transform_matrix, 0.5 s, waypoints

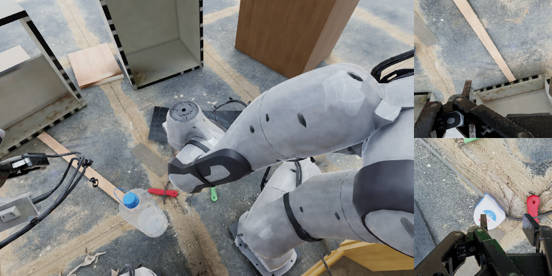R 307 -92 135, 11 4 -99, -68 73 -4, 46. L 348 273 399, 47 1 -88, 3 100 2, 88. Camera -39 11 858, 47 -28 -84, -51 -86 0
right matrix: -0.721 -0.684 0.108 0.307 -0.684 0.728 0.045 -0.092 -0.109 -0.041 -0.993 0.135; gripper: 0.046
left matrix: -0.883 0.028 0.469 0.348 0.036 0.999 0.008 0.273 -0.469 0.024 -0.883 0.399; gripper: 0.088

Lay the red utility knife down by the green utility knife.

right matrix: -0.608 -0.793 0.029 0.277 -0.793 0.609 0.001 -0.020 -0.018 -0.023 -1.000 0.029
